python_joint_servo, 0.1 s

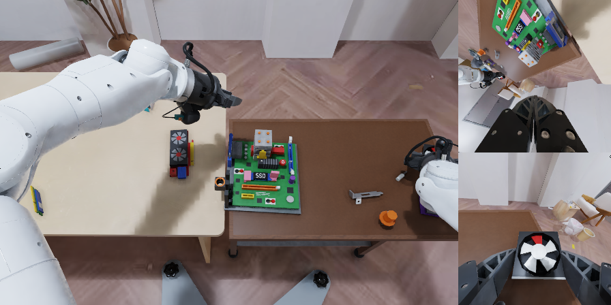R joints -33 -28 0 -76 93 9 -40, 551 -500 52, 67 -44 -60, -34 -90 28, 64. L joints -18 -54 41 -71 67 -24 31, 585 74 235, 32 -69 -65, 69 64 -34, 0. Camera 85 64 814, 51 3 -86, 5 -100 0
right.servo_j([-0.568, -0.488, 0.002, -1.322, 1.617, 0.155, -0.697])
right.gripper.move(0.064)
left.servo_j([-0.309, -0.949, 0.721, -1.240, 1.168, -0.423, 0.535])
left.gripper.move(0.000)

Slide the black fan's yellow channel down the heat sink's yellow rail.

right.servo_j([-0.519, -0.459, -0.035, -1.401, 1.517, 0.262, -0.698])
right.gripper.move(0.023)
